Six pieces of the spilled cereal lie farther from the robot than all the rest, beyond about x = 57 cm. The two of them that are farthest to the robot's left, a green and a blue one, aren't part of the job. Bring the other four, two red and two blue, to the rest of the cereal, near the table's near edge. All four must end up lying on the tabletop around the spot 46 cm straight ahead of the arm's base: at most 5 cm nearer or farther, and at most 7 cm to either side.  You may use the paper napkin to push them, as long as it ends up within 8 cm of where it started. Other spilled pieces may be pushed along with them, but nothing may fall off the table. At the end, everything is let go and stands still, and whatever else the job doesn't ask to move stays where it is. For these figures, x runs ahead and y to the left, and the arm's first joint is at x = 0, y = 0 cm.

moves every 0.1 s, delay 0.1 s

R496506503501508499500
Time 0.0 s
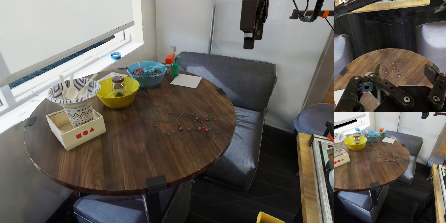C535 R549549380510599491447498415088e652479337

R492512506502516499500
R484523512503522498500
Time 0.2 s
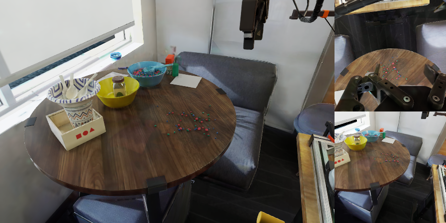C535 R548549380510599491444498417088e652479337

R478532517503525498500
R481527514502520498500
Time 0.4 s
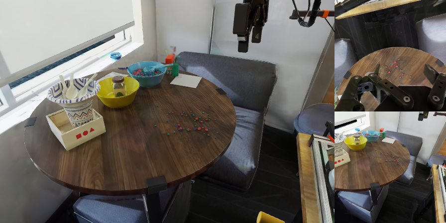C535 R547552381510599492436500423088e650478338

R479530515502520498500
R477531516502521499500
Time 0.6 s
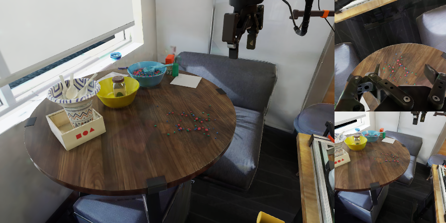C535 R544557384510599492429502430088e646478339

R479525514502518499500
R478528515502520499500
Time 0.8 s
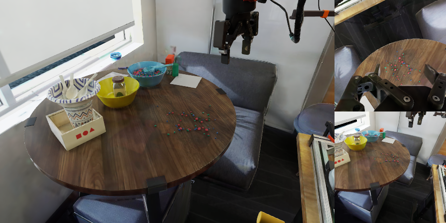C535 R541561386510599492422503437088e642477340

R476531516502521499500
R479526514502519499500
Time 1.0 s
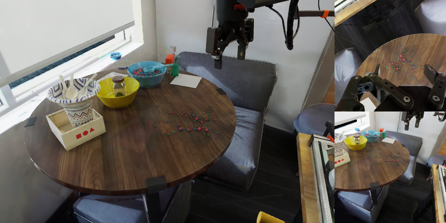C535 R538565388510599492417504444088e639476342

R478529515502520498500
R475531517502521498500
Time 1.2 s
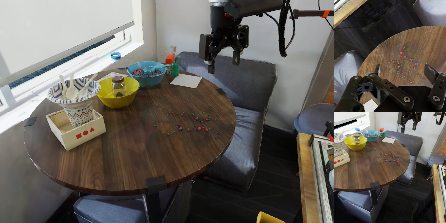C535 R535570390510599492412505452088e635476344

R478525516502518499500
R475527518502519498500
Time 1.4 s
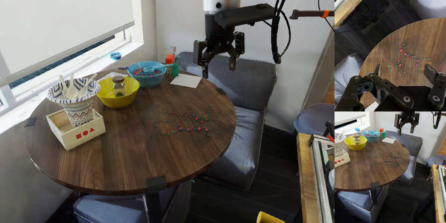C535 R533575391510599492408506461088e631476345

R473528520503521498500
R476523518503518498500
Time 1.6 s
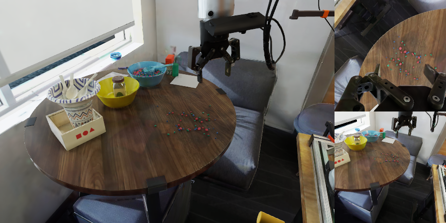C535 R530579393509599492405507470088e627476348

R474527520503519498500
R473529522504520497500
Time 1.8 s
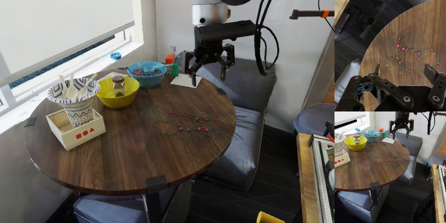C535 R527583395509599491402507479088e623476350

R477525520504518498500
R475528521504519497500
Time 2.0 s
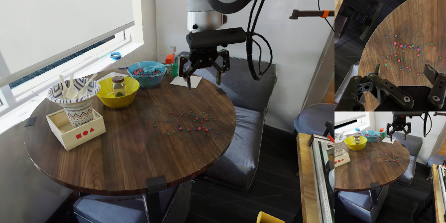C535 R524588397509599492401508489088e619477353

R473530523504520497500
R476525520503517498500
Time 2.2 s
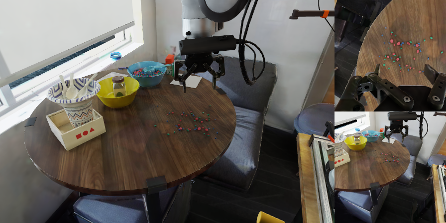C535 R521592399509599492400509498088e615478356

R474528522503518498500
R474528522503519498500
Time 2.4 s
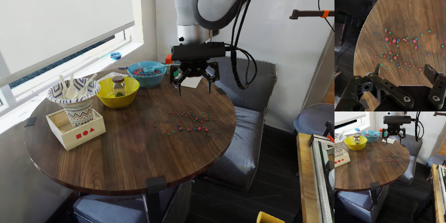C535 R518596401510599492401510507088e610479359

R476525521503518498500
R478523519503517498500
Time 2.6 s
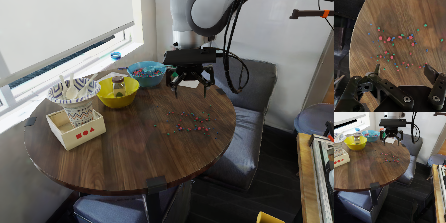C535 R515600403510599492402511516088e606481361

R481520518503515498500
R483516517503514498500
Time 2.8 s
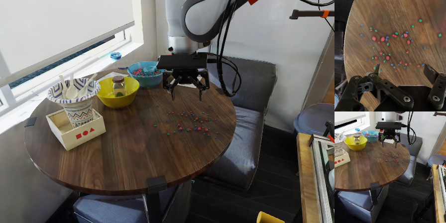C535 R513604405510599492404511524088e603483364

R485513516503512498500
R487510514503510499500
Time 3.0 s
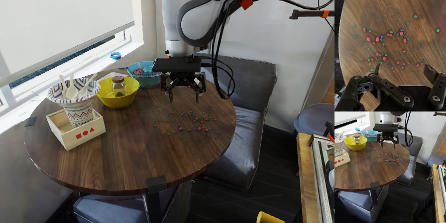C535 R511607406510599492406512531088e600484366

R490507512503507499500
R491506510503508499500
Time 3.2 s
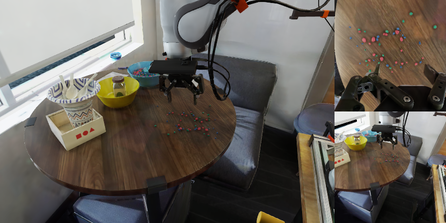C535 R510608408510599492407512535088e598485367

R491505510503510499500
R491506510503512499500
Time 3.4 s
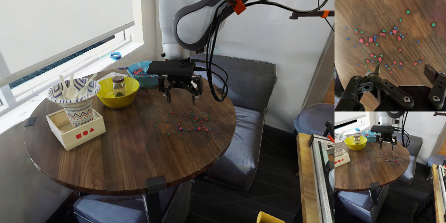C535 R509609408510599492409512538088e597486368

R490506510504513498500
R491505509503510498500
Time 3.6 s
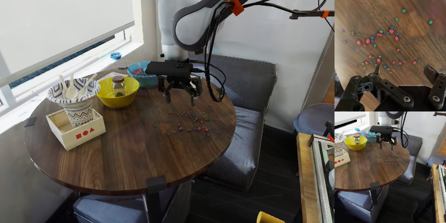C535 R509610409510599492411513544088e597487368

R492503508503506499500
R494502507502503499500
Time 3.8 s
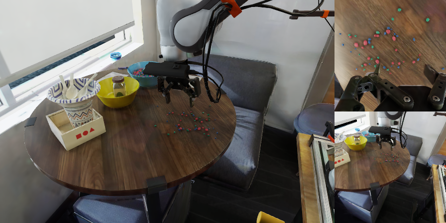C535 R508611409510599492413513548088e596487369

R496500506502502499500
R497499506
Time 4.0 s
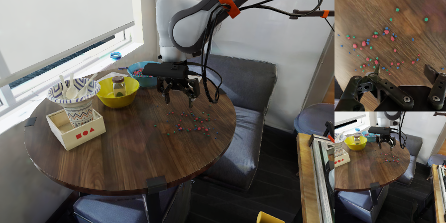C535 R507612409510599492414513549088e595488369

R497499506
R497499505
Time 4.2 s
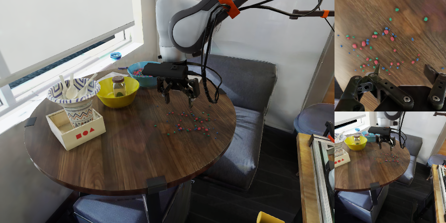C535 R507612409510599492414513549088e595488369

R497499505
R497499505
R497499505
R497499506
R497499505
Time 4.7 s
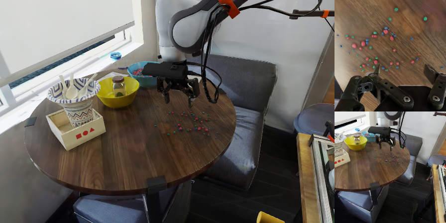C535 R507611410510599493414513550088e595488369

R498500503
hold
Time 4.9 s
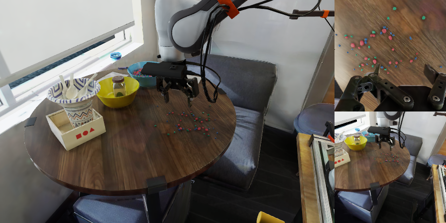C535 R507611410510599493414512550088e595488369

hold
hold
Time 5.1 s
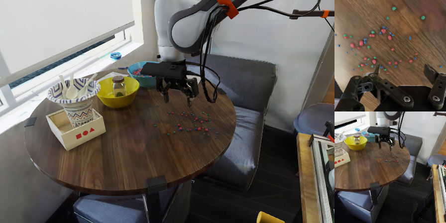C535 R506611411510599493414512550088e594488369

hold
R500502502
R499505502
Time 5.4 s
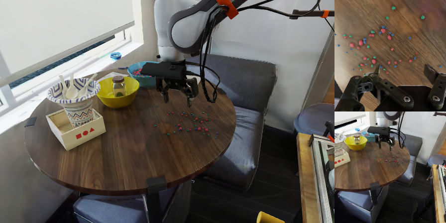C535 R506612411510599494414512550088e594488369

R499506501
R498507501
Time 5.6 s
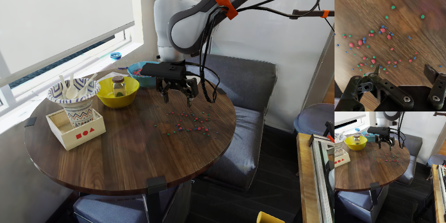C535 R506612411511599494415512550088e594488369

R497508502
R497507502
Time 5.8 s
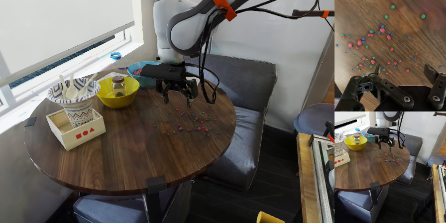C535 R506613411511599494415513550088e593489370

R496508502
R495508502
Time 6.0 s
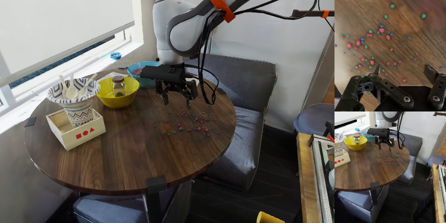C535 R506614411512599493415513550088e593490370

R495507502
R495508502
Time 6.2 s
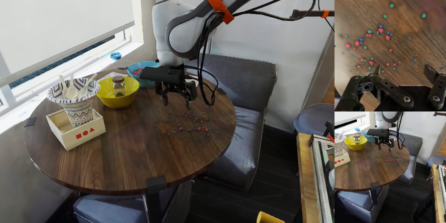C535 R506615411512599493415514550088e592490371

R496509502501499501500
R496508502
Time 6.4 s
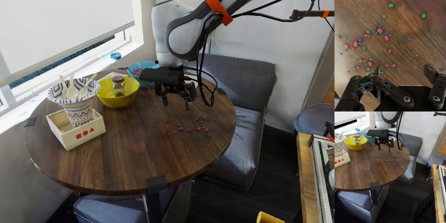C535 R505616411512599493415514550088e591491371

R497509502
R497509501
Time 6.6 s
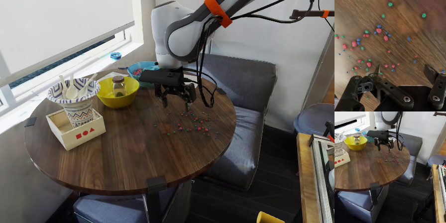C535 R505617412512599494414514550088e591491371

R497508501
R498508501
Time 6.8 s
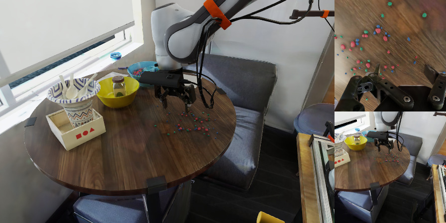C535 R505619412512599494414514550088e590492372

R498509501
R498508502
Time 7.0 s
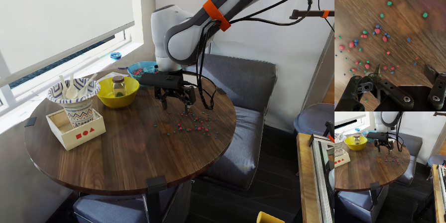C535 R505620412512599494414514550088e589492372

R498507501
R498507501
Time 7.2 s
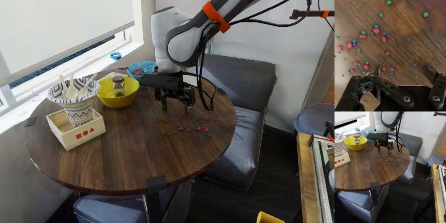C535 R505621412512599494414514550088e589492372

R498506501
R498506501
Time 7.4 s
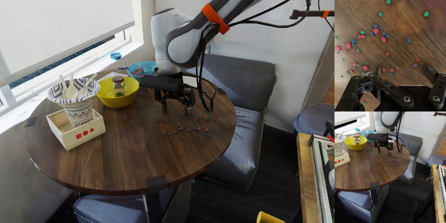C535 R505622412512599494414514550088e589493372

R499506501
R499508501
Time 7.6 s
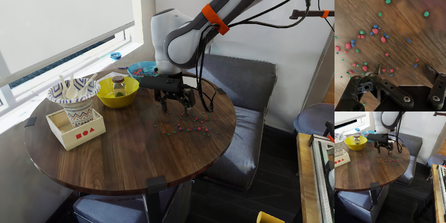C535 R505622412512599494414513550088e588493372

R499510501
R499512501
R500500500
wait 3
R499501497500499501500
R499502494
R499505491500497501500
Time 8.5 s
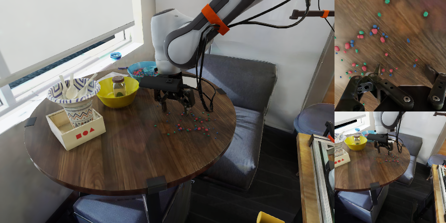C535 R504622412512599494414513549088e588493372

R500507489500496501500
R506509489500495501500
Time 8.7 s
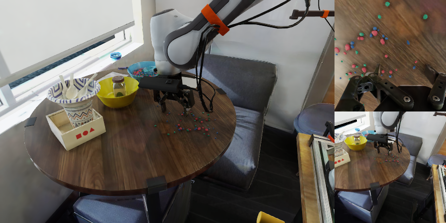C535 R504622411512599494414513549088e588493372

R512510490499494501500
R520508487499495500500
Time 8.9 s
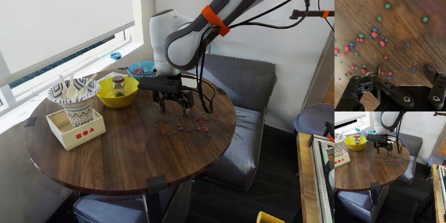C535 R503622411511599495413512548088e588493372

R527508484498496500500
R535507479498497499500
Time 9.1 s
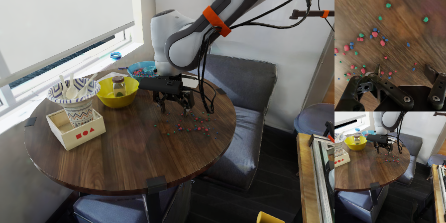C535 R504622410510599496412511547088e589492371

R542506476498498499500
R545503474498499499500
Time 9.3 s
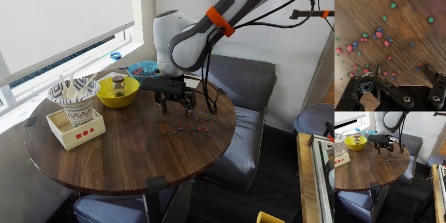C535 R505622410510599496412510547088e590491371

R553505469498501498500e530478483
R559504465498504499500e535475480
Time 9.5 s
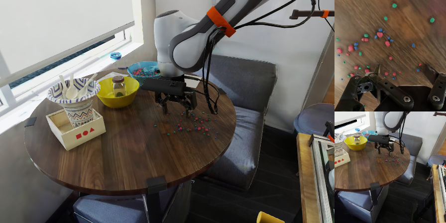C535 R506622409510599496412510547088e591491370

R559505463497506498500
R556503462497508499500e534478479
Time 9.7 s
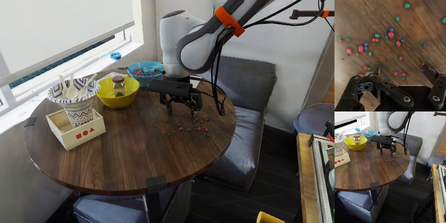C535 R510622407510599497412510547088e593489369

R563505458497510499500e539476477
R563504457497508499500
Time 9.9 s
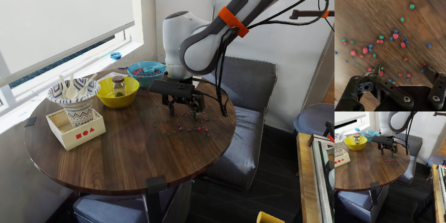C535 R513622405510599497414510549088e595487367

R556506462497506499500
R548504466497503499500
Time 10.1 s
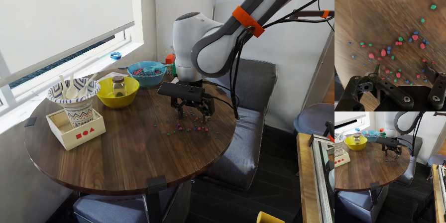C535 R520622400510599496415511552088e600484364

R544506468497502500500
R542504469497501500500
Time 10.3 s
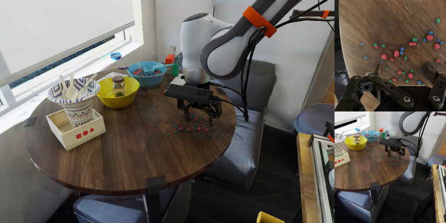C535 R525622397510599496416511553088e603482362

R542506470497501500500
R539503472497501499500
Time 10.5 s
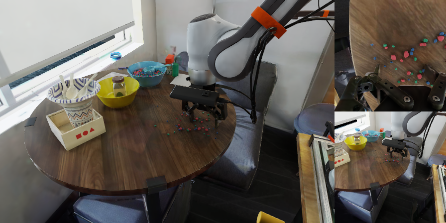C535 R529622395510599496416510553088e606481361

R535502475497501499500
R526493480497501500500
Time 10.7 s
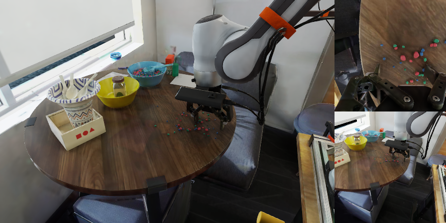C535 R533622393510599496416511553088e608480359

R518485485497501500500
R508471491497499500500
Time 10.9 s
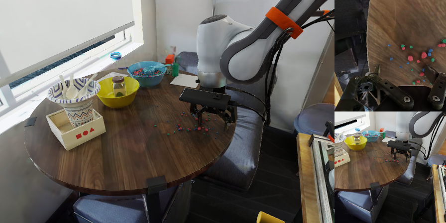C535 R535622391511599496416511553088e610479358

R499460496497498500500
R488460505497497500500
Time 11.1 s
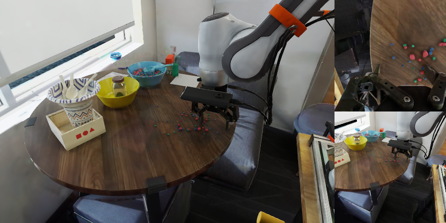C535 R536620391511599496416511553088e612479357

R478466512497496500500
R475475515496496500500
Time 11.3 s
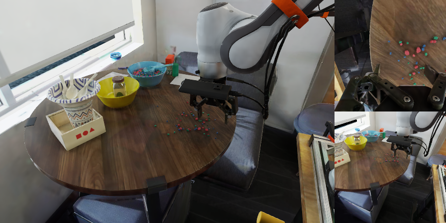C535 R533614393510599497415510552088e614478356

R472486520496496499500
R470494525496496499500
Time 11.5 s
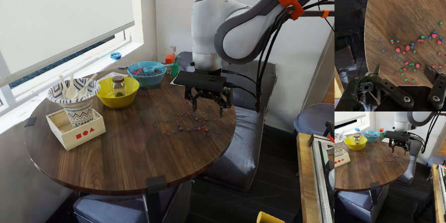C535 R529609395509600497414509551088e614478356

R469501527496496498500
R468504529496496497500
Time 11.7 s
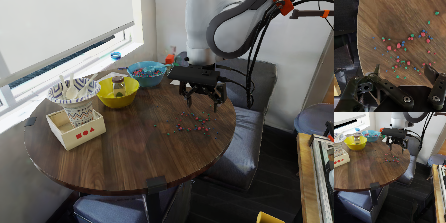C535 R524608399509600497414509550088e611479358

R466505531496496497500
R467505530497495497500
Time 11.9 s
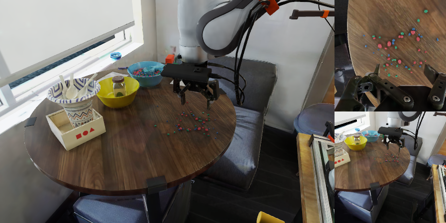C535 R519608403509600496413509549088e607481361

R466504531497495497500
R465504532498495497500
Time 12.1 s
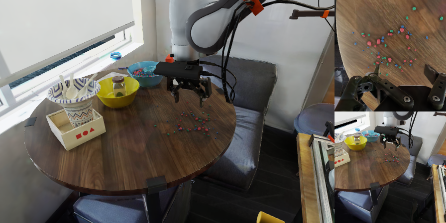C535 R514609407509600496413510548088e602483364

R467504530498495498500
R468505528498495498500
